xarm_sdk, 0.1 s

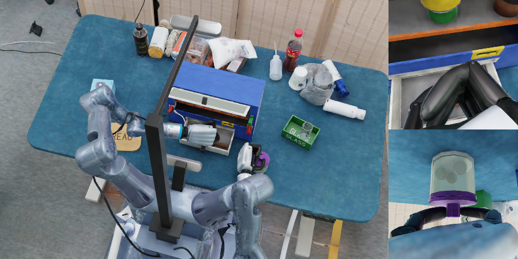R 324 -242 72, 51 -64 -58, 78 63 0, 16, tips -1 96 113, -14 113 143, -20 78 90, -37 80 83, -54 81 72. L 382 -22 81, 66 -14 -74, -20 -98 0, 21, tips -1 96 118, 19 116 148, 19 79 82, 36 83 73, 54 83 67. Camera -562 -215 1787, 47 13 -87, 26 -96 0
right.set_servo_cartesian([323.6, -242.0, 72.1, -179.9, 54.6, 128.8])
right.set_gripper_position(127)
right.move_thumb(-1.1, 95.9, 112.9)
right.move_index(-14.2, 112.9, 143.1)
right.move_middle(-19.5, 77.8, 90.3)
right.move_ring(-37.5, 79.7, 82.6)
right.move_little(-54.4, 81.0, 71.9)
left.set_servo_cartesian([381.6, -22.1, 80.9, -180.0, -42.6, -11.5])
left.set_gripper_position(175)
left.move_thumb(-1.1, 96.4, 118.4)
left.move_index(18.5, 115.5, 148.3)
left.move_middle(18.8, 79.2, 82.3)
left.move_ring(35.8, 83.2, 73.2)
left.move_little(54.3, 83.4, 66.9)

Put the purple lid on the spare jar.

right.set_servo_cartesian([322.4, -242.4, 70.9, -180.6, 54.9, 128.3])
right.set_gripper_position(263)
right.move_thumb(-1.7, 95.0, 115.9)
right.move_index(-14.5, 117.4, 144.9)
right.move_little(-54.4, 81.0, 72.0)
left.set_gripper_position(225)
left.move_thumb(-1.2, 96.6, 117.8)
left.move_index(18.5, 114.8, 148.0)
left.move_ring(35.8, 83.1, 73.3)
left.move_little(54.4, 83.4, 67.0)
